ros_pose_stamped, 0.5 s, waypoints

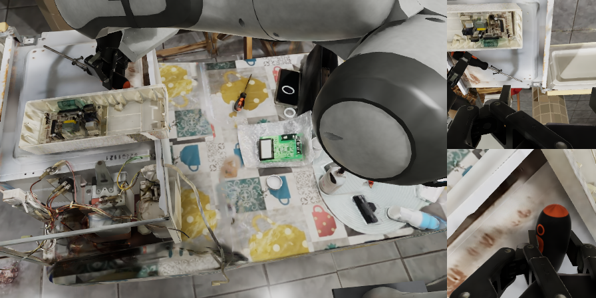R 543 192 332, -12 24 -96, -78 58 24, 36. L 352 402 582, 49 -2 -87, 0 100 -2, 89. Camera 65 10 904, 45 -8 -89, -9 -100 4
right_pose: {position: {x: 0.5430, y: 0.1922, z: 0.3320}, orientation: {x: -0.439, y: 0.888, z: 0.136, w: 0.001}}
right_gripper: {position: 0.0365}
left_pose: {position: {x: 0.3522, y: 0.4021, z: 0.5819}, orientation: {x: 0.000, y: 0.968, z: -0.008, w: 0.253}}
left_gripper: {position: 0.0887}

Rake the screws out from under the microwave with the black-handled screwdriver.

right_pose: {position: {x: 0.5698, y: 0.1278, z: 0.4027}, orientation: {x: -0.519, y: 0.844, z: 0.131, w: 0.013}}
right_gripper: {position: 0.0000}
